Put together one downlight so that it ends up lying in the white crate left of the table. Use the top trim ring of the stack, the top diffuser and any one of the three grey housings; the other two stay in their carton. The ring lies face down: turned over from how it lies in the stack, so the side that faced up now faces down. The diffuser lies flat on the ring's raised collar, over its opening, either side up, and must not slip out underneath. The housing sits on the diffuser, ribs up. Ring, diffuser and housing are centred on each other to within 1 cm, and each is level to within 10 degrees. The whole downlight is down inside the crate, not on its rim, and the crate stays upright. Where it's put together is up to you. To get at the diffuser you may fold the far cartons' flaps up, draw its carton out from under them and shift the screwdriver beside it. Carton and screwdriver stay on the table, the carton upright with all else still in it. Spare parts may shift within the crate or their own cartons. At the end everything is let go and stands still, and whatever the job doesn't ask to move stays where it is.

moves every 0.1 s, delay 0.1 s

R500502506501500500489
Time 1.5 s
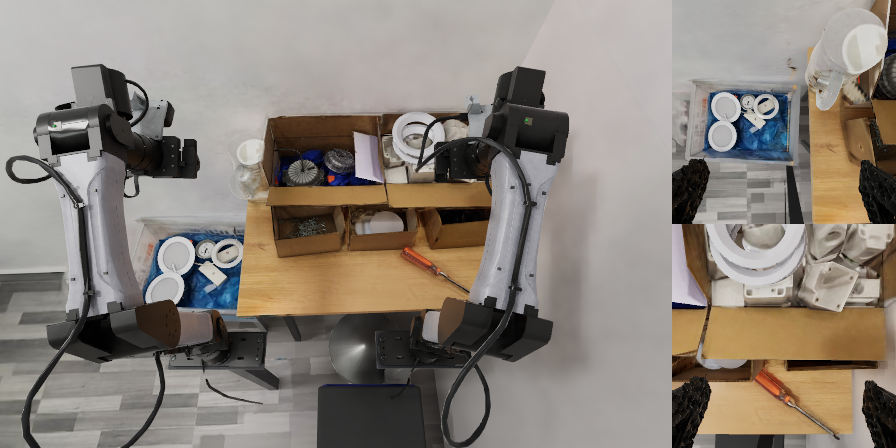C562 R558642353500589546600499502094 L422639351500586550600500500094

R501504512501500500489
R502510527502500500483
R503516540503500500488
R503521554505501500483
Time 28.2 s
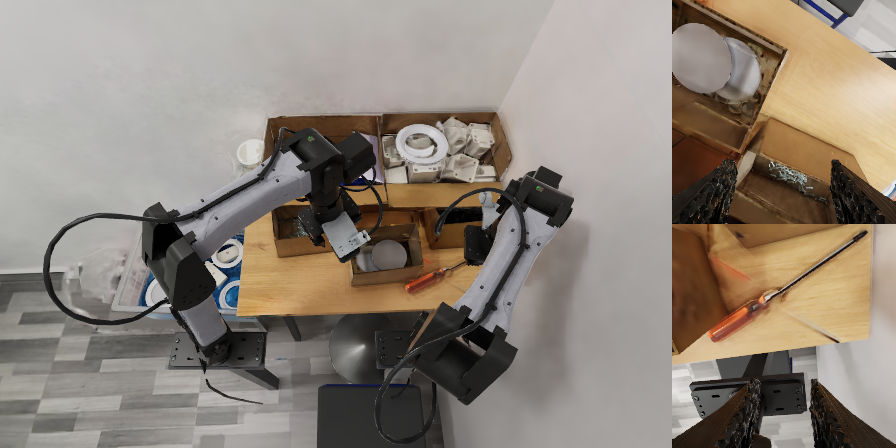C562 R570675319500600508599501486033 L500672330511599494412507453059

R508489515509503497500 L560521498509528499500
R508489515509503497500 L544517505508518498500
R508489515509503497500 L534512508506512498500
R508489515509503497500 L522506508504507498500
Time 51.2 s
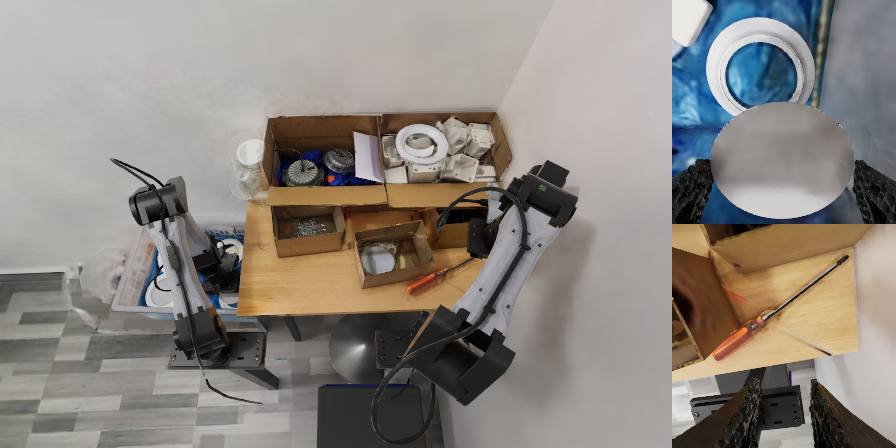C562 R572672322503599516599500483032 L415786338508600497600492500087

L483547518509499507500
L484537515507499507500
L485532513506499506500
L487523510505499506500
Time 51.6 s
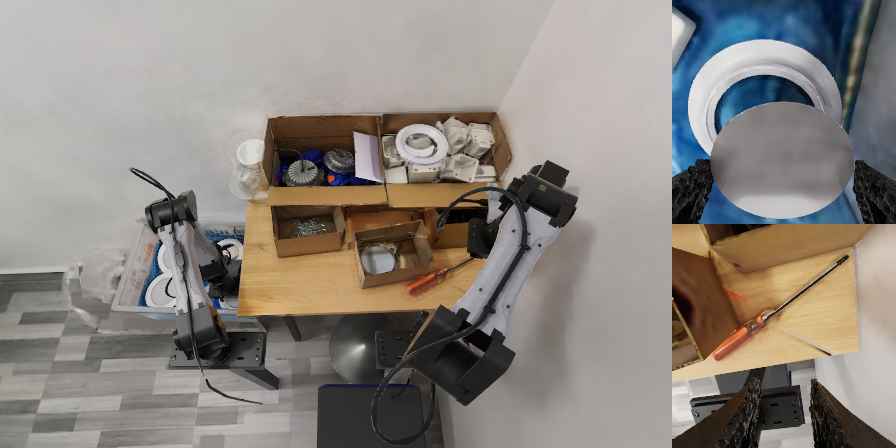C562 R572672322503599516599500483032 L413802340506600502600494500087

L488517508504499505500
L488510506503499505500
L488506506503499505500
L488502506503499505500
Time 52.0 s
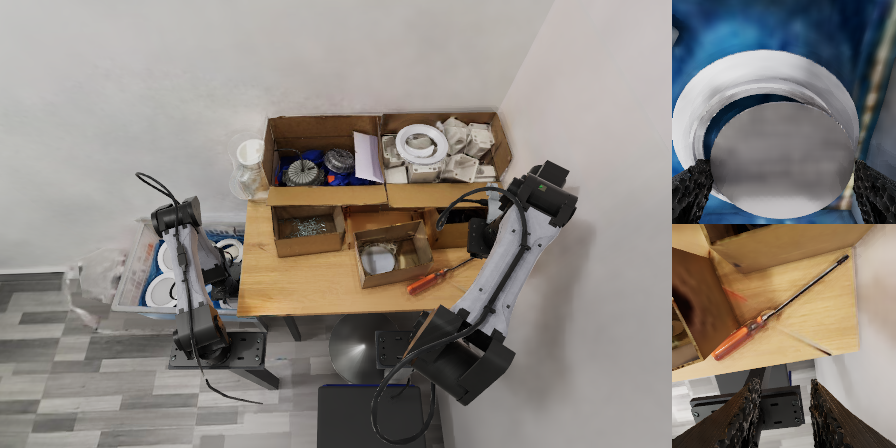C562 R572672322503599516599500483032 L413808341506600503600494500087

L489501504503499505500
L489500504502499505500
L489500504502499505500
L489500503502499505500
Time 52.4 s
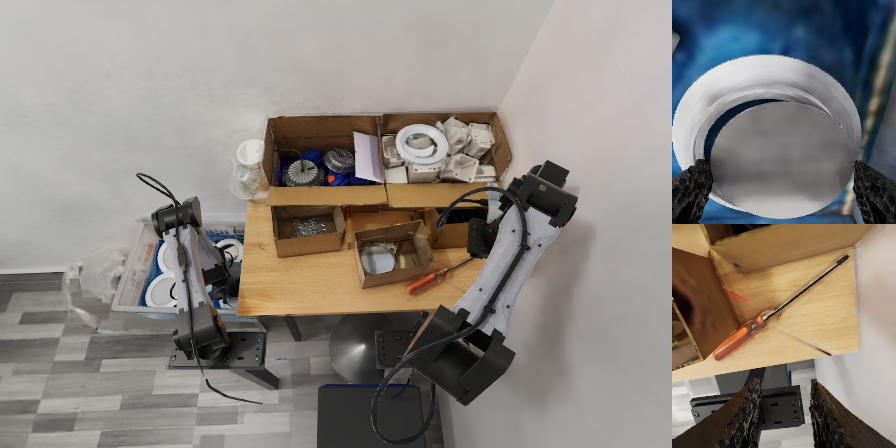C562 R572672322503599516599500483032 L413809342505600504600495500087

L490500503502499504500
L490500503502499504500
L490500503502499504500
L490500503502499505500
L490500502502499505500
L491500502502499504500
L492500501501499503500
L493500501501499503500
L493500501501499503500
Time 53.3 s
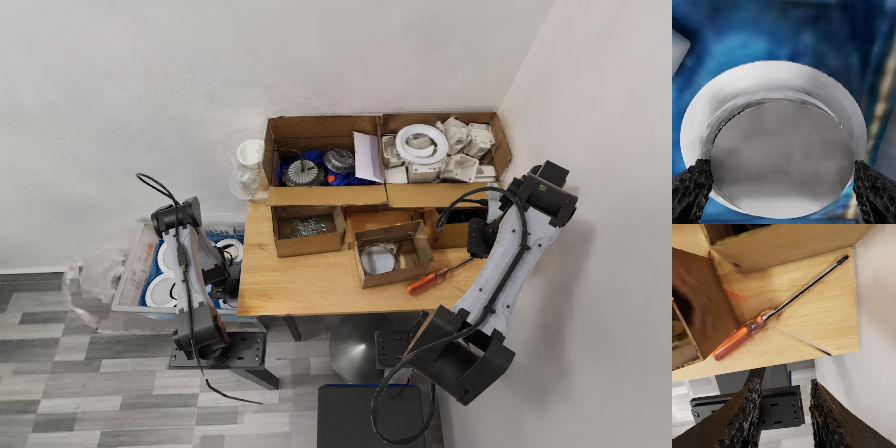C562 R572672322503599516599500483032 L412809342504600505600496500087

L493500501501500503500
L493500501501500503500
L493500501501500503500
L493500501501500503500
L493500501501500503500
L493500501501500503500
L493500501501500503500
L494500501
L496500501
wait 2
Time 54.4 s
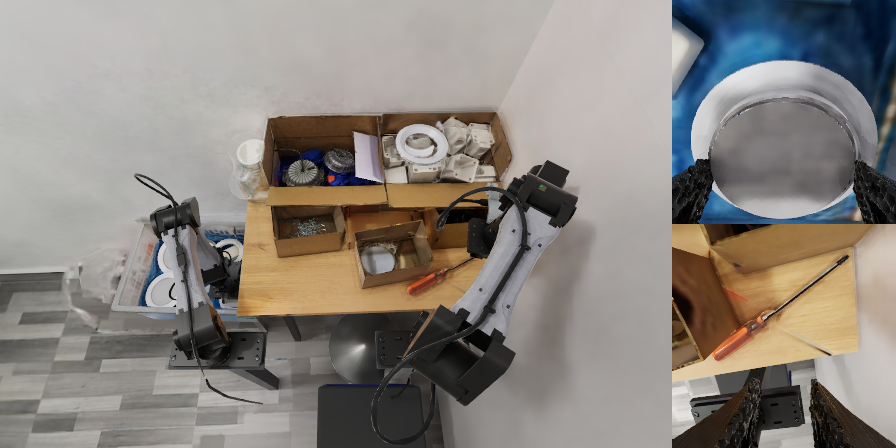C562 R572672322503599516599500483032 L410809342502600505600498500087

hold
hold
hold
L501500499500499500514
